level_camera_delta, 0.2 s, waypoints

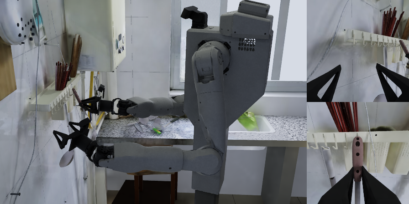R -348 555 1498, -99 -13 -5, -6 2 100, 19. L -371 569 1237, -81 -38 44, 48 0 88, 89. Camera 1078, 0 34 94, 100 0 0

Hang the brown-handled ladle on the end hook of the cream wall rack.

R495505500501501499481 L500499499500500499499
